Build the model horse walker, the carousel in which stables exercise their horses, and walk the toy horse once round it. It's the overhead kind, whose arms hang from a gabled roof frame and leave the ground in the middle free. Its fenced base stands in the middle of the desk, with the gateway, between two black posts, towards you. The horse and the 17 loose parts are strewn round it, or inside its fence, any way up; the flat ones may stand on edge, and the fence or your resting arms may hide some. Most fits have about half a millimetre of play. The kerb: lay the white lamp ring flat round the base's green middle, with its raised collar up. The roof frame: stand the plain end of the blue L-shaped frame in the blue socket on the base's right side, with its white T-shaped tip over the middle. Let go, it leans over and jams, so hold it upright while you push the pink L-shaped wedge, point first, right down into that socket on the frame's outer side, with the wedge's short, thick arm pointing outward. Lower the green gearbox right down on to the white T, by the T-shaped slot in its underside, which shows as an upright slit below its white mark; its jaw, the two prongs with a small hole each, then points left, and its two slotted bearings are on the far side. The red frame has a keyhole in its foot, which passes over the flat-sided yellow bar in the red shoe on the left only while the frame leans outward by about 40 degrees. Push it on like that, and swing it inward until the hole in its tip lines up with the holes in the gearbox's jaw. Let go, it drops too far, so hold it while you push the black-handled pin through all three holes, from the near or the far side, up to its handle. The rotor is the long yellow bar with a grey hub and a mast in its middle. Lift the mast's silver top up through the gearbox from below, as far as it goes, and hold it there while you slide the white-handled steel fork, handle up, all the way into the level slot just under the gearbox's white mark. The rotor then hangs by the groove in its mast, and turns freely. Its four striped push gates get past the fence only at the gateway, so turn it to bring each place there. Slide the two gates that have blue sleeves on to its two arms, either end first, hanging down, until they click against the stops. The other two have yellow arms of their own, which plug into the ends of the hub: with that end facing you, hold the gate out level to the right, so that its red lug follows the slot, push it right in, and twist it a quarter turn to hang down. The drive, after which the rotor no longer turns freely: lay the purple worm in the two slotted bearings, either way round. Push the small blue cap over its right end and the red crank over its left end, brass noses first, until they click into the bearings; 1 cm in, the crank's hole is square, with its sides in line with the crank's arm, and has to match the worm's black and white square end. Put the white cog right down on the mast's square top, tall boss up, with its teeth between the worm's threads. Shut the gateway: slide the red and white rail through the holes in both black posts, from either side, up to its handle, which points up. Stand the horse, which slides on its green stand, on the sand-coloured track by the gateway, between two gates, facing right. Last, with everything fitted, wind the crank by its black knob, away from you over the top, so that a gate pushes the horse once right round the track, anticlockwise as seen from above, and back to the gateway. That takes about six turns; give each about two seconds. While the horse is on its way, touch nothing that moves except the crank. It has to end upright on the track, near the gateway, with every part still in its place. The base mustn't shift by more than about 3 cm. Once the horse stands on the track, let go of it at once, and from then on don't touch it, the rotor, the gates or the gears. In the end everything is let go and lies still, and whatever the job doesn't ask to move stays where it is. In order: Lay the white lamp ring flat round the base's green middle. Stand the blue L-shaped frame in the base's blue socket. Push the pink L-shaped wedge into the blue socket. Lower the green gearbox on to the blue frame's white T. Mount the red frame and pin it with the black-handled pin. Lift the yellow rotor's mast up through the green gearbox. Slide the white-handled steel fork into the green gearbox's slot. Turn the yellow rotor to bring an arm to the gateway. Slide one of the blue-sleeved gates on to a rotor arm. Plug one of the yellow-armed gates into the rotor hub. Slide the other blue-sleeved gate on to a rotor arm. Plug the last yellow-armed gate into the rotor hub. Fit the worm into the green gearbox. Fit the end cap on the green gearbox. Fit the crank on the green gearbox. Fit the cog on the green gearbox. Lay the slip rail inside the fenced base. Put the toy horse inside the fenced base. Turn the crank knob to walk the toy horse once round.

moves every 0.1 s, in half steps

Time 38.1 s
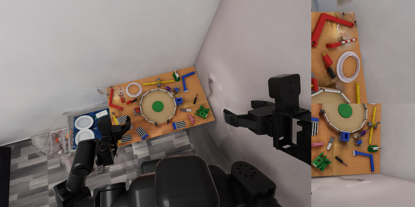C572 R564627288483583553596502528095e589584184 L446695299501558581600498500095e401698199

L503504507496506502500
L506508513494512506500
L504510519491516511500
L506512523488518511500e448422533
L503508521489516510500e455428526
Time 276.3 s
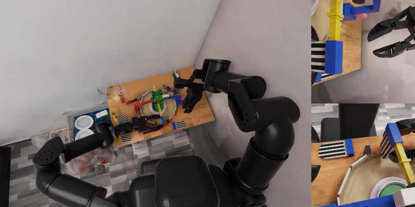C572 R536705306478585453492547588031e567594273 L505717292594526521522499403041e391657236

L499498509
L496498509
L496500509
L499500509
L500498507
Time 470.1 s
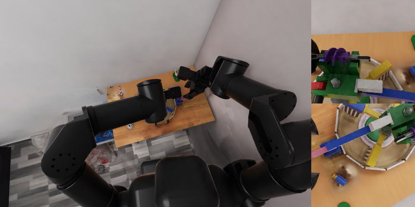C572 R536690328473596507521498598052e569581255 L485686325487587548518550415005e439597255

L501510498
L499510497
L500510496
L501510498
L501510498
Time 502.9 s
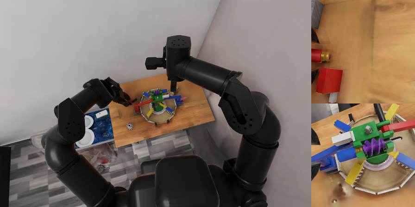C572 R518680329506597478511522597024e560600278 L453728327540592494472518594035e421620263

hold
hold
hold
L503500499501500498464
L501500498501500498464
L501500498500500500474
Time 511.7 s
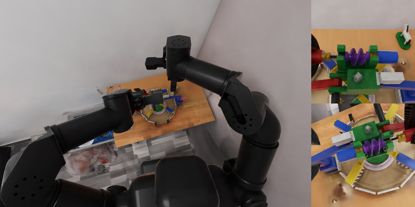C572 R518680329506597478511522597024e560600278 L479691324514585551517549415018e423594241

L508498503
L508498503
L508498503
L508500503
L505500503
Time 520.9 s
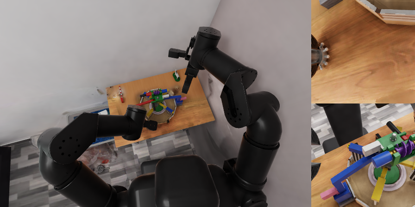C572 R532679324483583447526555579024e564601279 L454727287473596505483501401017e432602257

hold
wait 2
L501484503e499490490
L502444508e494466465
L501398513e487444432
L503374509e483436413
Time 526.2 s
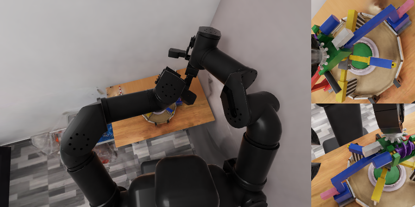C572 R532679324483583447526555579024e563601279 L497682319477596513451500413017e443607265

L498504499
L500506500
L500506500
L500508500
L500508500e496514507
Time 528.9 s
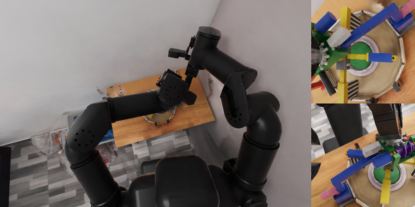C572 R532679324483583447526555579024e563601279 L497685319474596513455500410017e445609267

L500500500500500500514
L500500500500500500512
L500500500500500500505
hold
hold
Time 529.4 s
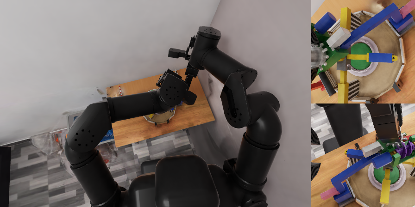C572 R532679324483583447526555579024e563601279 L497685319474596513455500411029e445609266

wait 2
L505480496
L510458495
L507438497505492496500
L499432497507484493500
L487450499509478489500
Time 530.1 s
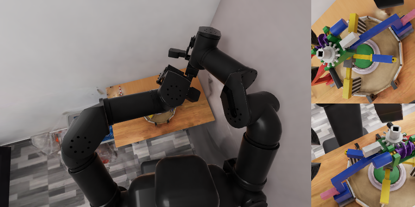C572 R532679324483583447526555579024e563601279 L498674318476596514462504407029e445605264

L477472502511476486500
L479486499509482489500
L479490499509480489500
L476492501510476488500
L481496500507482490500
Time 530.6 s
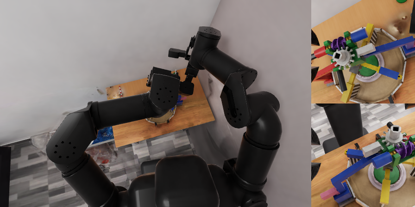C572 R532679324483583447526555579024e563601279 L492671318483597518483515403029e438605261

L482498498507482490500
L477500499509476487500
L481498500507484490500
L482502498507484490500
L477502499510476488500
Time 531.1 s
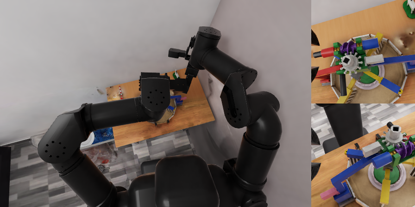C572 R532679324483583447526555579024e563601279 L487671318489597523502524403029e433607261

L484502499507482490500e485506497
L485504497507482490500e485506497
L476500504510476488500
L480500501507482490500
L480494506509480489500
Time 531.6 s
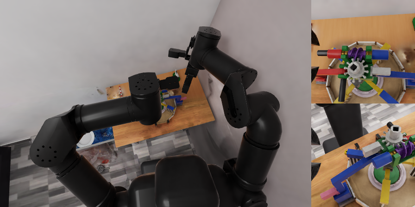C572 R532679324483583447526555579024e563601279 L483673318493596528521529407029e430607259

L473502504510476488500
L477498506508480491500
L478502505508480491500
L475508503510476488500e475492477
L475506505508480488500e479482470
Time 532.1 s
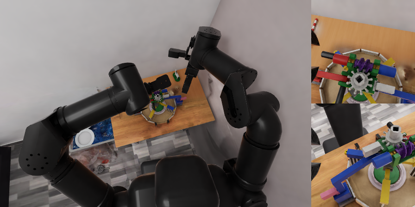C572 R532679324483583447526555579024e563601279 L478675318497594535541533415029e425605255

L472504506508480491500
L472510503509476489500
L475510503507480490500
L475512503508480491500e482480465
L476514501509478489500e480480461
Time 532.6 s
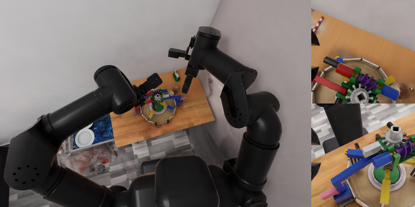C572 R532679324483583447526555579024e563601279 L473678319499591541559534427029e420602248

L468512501507480493500
L474514500508480491500
L477518499509480489500
L477520499507480490500
L478518500507480490500
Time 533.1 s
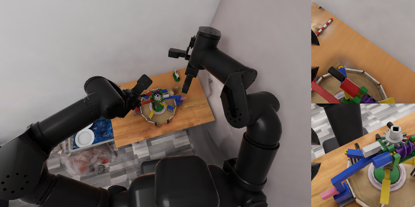C572 R532679324483583447526555579024e563601279 L467682320498588548574533442029e413603243

L478518500507480490500
L478522498507480490500
L486514496504490493500
L488516497504490493500
L484516502508484491500
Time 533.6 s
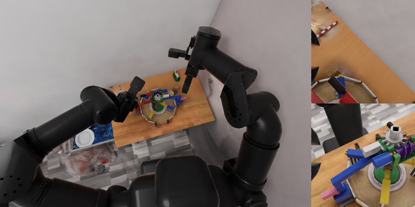C572 R532679324483583447526555579024e563601279 L463686320497585553584531456029e407608239

L479524496507482490500
L486518496503488492500
L488518497503488492500
L486520500507484493500
L482526495505482492500
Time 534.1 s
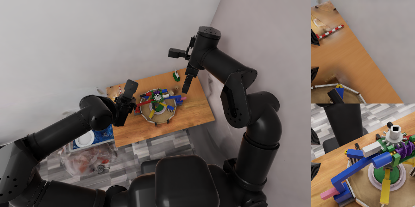C572 R532679324483583447526555579024e563601279 L459691320495582557591527470029e401613237

L486522496503488492500
L487520499505488492500
L484522499507484493500
L483528496505484492500
L487522499505488492500
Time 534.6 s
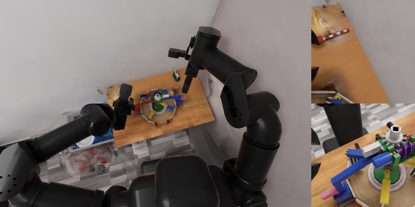C572 R532679324483583447526555579024e563601279 L455696321493579561596522483029e396620234

L485522497504486491500
L485524497505484492500
L485528497505484492500
L486528496504486493500
L485526497504486493500
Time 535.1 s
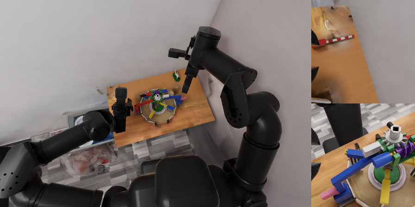C572 R532679324483583447526555579024e563601279 L451701321490576564599515498029e393626232

L485526497505486492500
L485528497505486492500
L486528496505486492500
L491520496502492494500
L492520497500492496500
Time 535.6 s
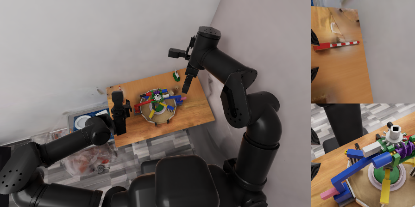C572 R532679324483583447526555579024e563601279 L447707321487574566599509509029e390632231

L490518501503490495500
L491522496503492495500
L492518497503492495500
L492516497502492497500
L494516498502494497500
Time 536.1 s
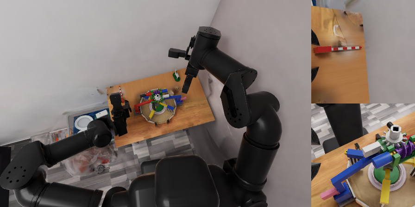C572 R532679324483583447526555579024e563601279 L445711321485573567598505517029e390635231

L494514498502494497500
L494512498502494497500
L496508500
L497508498
L496508500501498498500
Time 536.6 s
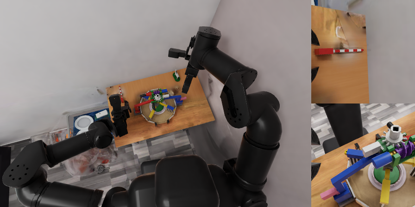C572 R532679324483583447526555579024e563601279 L445713321484572567598504519029e390637232

L496508500502496497500
L496508500
L496508500501496498500
L497508501
L498508499
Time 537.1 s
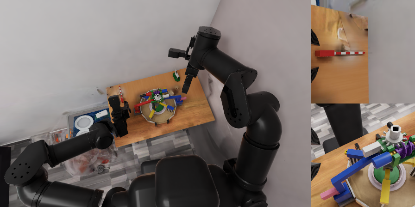C572 R532679324483583447526555579024e563601279 L444715321483572568597502523029e389639232

L497506501501498498500
L496506502
L496506500501496498500
L496506500
L497508501501498498500
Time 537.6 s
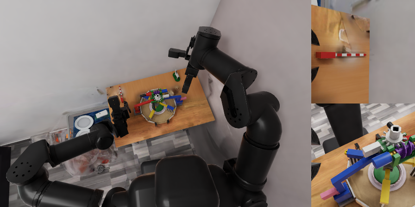C572 R532679324483583447526555579024e563601279 L443717321482571568597500525029e389640232

L497508501
L497506501501498498500
hold
hold
hold
